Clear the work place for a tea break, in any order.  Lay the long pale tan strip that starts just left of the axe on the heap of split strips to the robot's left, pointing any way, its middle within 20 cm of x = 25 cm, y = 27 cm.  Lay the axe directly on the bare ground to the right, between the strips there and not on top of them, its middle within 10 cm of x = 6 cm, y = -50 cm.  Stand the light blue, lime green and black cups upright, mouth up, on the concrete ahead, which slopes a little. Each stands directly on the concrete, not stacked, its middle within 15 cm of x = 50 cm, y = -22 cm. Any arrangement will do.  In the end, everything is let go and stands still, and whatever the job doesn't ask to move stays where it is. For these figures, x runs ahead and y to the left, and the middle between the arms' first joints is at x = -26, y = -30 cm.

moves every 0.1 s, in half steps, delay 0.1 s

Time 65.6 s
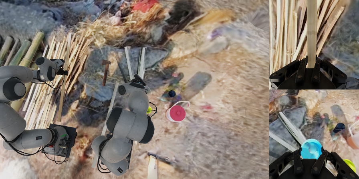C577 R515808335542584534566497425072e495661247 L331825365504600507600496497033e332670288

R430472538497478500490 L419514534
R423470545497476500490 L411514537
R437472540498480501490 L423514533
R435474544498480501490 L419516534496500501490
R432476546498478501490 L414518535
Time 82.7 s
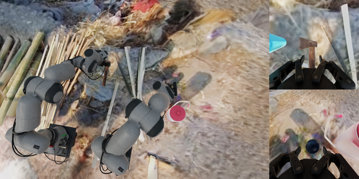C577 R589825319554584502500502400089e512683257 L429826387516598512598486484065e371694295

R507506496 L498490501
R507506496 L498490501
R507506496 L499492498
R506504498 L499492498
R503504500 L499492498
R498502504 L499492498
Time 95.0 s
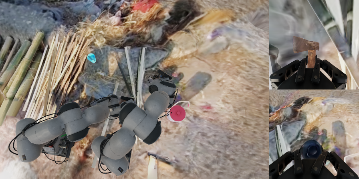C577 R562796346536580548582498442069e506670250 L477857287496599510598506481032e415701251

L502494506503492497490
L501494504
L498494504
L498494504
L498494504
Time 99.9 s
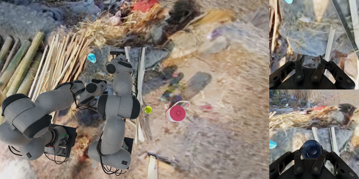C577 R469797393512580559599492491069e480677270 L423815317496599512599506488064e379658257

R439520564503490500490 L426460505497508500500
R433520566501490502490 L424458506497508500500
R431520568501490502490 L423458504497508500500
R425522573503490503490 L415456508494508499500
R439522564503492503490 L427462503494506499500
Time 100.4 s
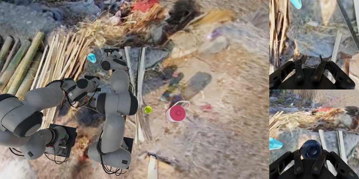C577 R457798400508580560600491498069e477682274 L410809323496599513599506487064e371654257

R436524566503492503490 L423460504494506499500
R434526568503490503490 L420460504494506499500
R425526573504488502490 L414458506496506501500
R437524565504492502490 L428464498493506501500
R436528566504492502490 L426462499493506501500
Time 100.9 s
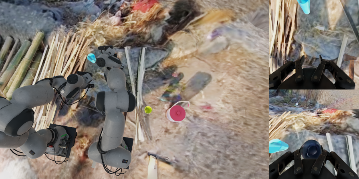C577 R445799406505580560599491505069e474688277 L397804329497599513599505487064e364651257

R433532569503490503490 L425462500493506501500
R425534575503490503490 L419460505493506501500
R446532563503494503490 L438468494494506499500
R447542562504494502490 L441470495493506498500
R455548558504492502490 L445472491493506498500
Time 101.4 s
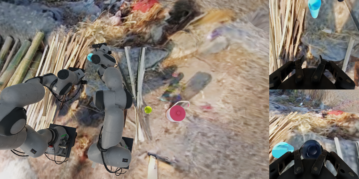C577 R431802414500580560599490513069e470698282 L382799336496599514599506487064e356648255

R459550557503494503490 L450474490492506499500
R473556549503496503490 L457476489492504499500
R488556541 L466480487493504498500
R500554534 L474482485493506498500
R504544530505502503490 L483486480493506498500
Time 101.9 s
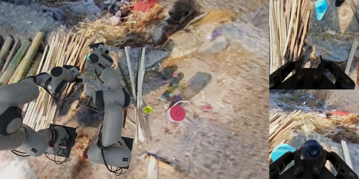C577 R424809418498580559598489518069e466708284 L374796339496599514599506487064e353647254

R505536527505502503490 L491490476493506498500
R503530526505502503490 L497490474493504498500
R502528524505502503490 L500492474493504498500
R502530524505502503490 L500492474493504498500
R502532522505502503490 L500492474493504498500
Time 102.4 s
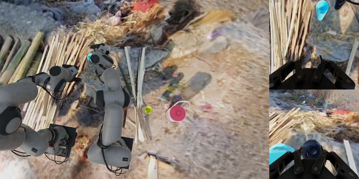C577 R424814419498581559598490518069e466713285 L372795340496599514599506487064e352647254

R502532522505502503490 L500492474493504498500
R504526520505502503490 L500492474493504498500
R505518522507502502490 L501492476493504498500
R505514522507500502490 L502494480
R505510522507500502490 L503496487
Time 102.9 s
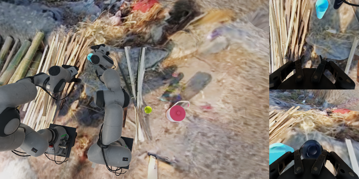C577 R424817419498581559598490517069e465715285 L372795338496599511599506485064e351647253

R504510520507500502490 L502498493
R504512520507500502490 L502500496
R504512520505500503490 L502502496
R504512520505500503490 L502502496
R504512520505502503490 L503502497
R503514519505502503490 L503502497
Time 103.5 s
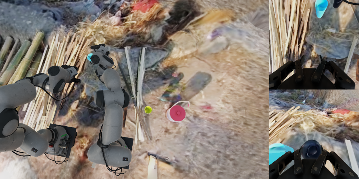C577 R424817419498581559598490517069e465716285 L372794337496599511599505485064e351646252

R503514519505502503490
R503514519505502503490
R503514519505502503490
R504512520505502503490
R503510519505502503490
R501504517505500503490
R502498514505500503490
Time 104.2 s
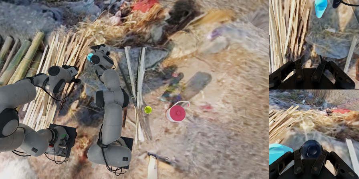C577 R424819420498581559598490517069e464718286 L372794337497599510599505485064e351646252

R503496513
R503496513
R503496513
R502496512
R502496512
R502496512
R502496512504500502521
R502496512504500502521
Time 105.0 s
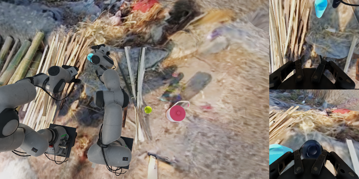C577 R424819420498580559598490516069e464718286 L372794337497599510599505485064e351646252

R503496510504500502521
R503496510504500502513
R503496510504500502505
R503496510
R503496510
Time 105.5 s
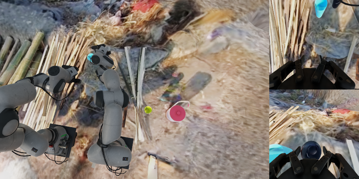C577 R424819420498580560598490517089e464718286 L372794337497599510599505485064e351646252

R502498509
R501500507
hold
hold
hold
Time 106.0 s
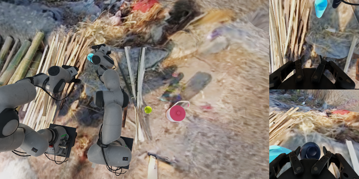C577 R425818422498579561598490516089e464719286 L372794337497599510599505485064e351646252

hold
hold
R501486494
R500472487
R499448477
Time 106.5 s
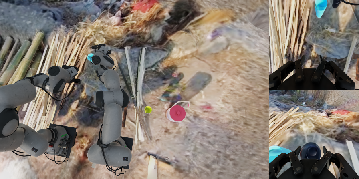C577 R424818422497579561598491517089e464719286 L372794337497599510599505485064e351646252

R502428465
R514416442494504499500
R526412419490508498500
R546430396486510499500
R562448381484510500500
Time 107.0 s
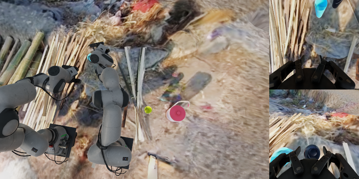C577 R423807420496578562598492516089e465709284 L372794337497599510599505485064e351646252

R574464371484510500500
R559478389486508499500
R557484387486508499500
R553484386487508500500
R557484380487508500500
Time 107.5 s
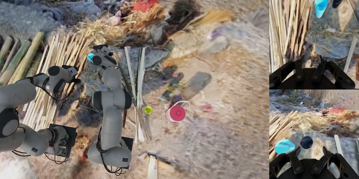C577 R433802408499582558599493511089e469692280 L372794337497599510599505485064e351646252

R546484396490506500500
R551482393489506499500
R551484390489506499500
R558486382487508500500
R545486398490506500500
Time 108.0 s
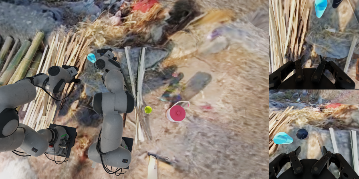C577 R442801396500585553600495507089e473683275 L372794337497599510599505485064e351646252

R545486395490506500500
R547488391490508500500
R552490384489508499500
R541490399492506499500
R542488397490506500500
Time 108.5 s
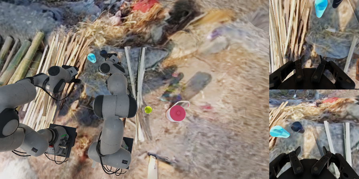C577 R452802384502587549600496503089e476675269 L372794337497599510599505485064e351646252

R544490393490506500500
R550492385490508500500
R539492400490506500500
R541492399490506500500
R541492396490506500500
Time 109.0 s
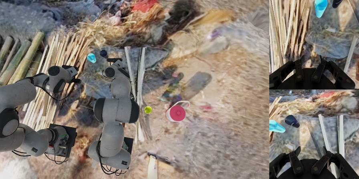C577 R462802372503589545600497498089e479669264 L372794337497599510599505485064e351646252

R546494389490506500500
R534492404490504500500
R536494400490504500500
R538494398490504500500
R543498389490504500500
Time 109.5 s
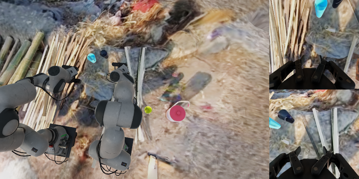C577 R471803360504591541600498493089e482665259 L372794337497599510599505485064e351646252

R533496405490502500500
R533496402490500500500
R536496400490502500500
R540498391489502499500
R529496406490500500500
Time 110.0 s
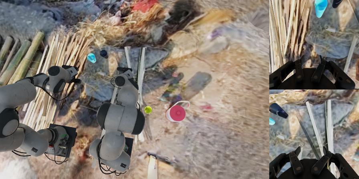C577 R481805348505593537599499488089e485662254 L372794337497599510599505485064e351646252

R530496405490500500500
R532498404490502500500
R535500395490502500500
R524498410490500500500
R527498407490500500500
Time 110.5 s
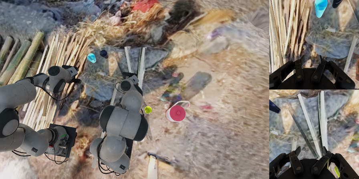C577 R491807336506595532599500484089e488659249 L372794337497599510599505485064e351646252

R530498405490502500500
R532500398490502500500
R519498414491500502500
R521500412491500502500
R524502410491500502500
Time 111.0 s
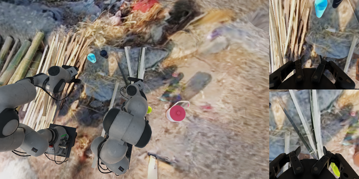C577 R501810325506596527598500480089e492658245 L372794337497599510599505485064e351646252

R529504403488502502500
R518500418491500502500
R516500416491500502500
R519502414490500500500
R524504407488500502500
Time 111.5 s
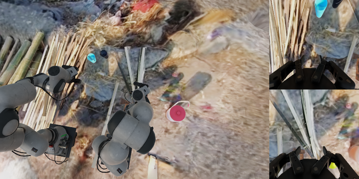C577 R511813313506597523597500475089e497657240 L372794337497599510599505485064e351646252

R514502420491500502500
R518504418490500500500
R519508417490500500500
R524512410488500502500
R517508423488500502500
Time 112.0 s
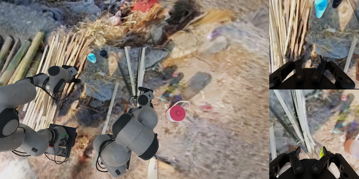C577 R518815303506598519596500472089e500657236 L372794337497599510599505485064e351646252

R519514419488500502500
R519520419487500503500
R519526419487500503500
R509524433487498503500
R504524439488498502500
